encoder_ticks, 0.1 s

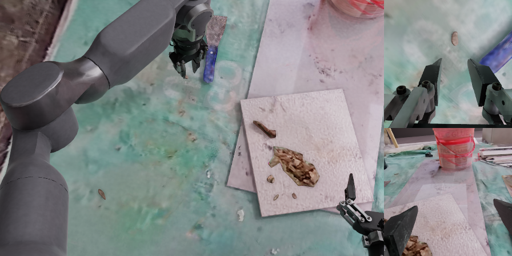R joints -101 76 34 128 13 -12 -1, 417 -216 193, 95 14 -26, 15 -99 0, 88. L joints -4 -66 42 -49 -152 19 -79, 613 229 46, 0 0 -100, 76 -65 0, 30. Camera 93 59 1028, 36 11 -93, 30 -96 0
903,2911,2436,3508,2193,1910,2035,88,1998,1301,2522,1486,317,2267,1147,30

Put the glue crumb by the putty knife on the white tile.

903,2911,2436,3508,2193,1910,2035,88,1999,1293,2521,1511,322,2281,1156,32
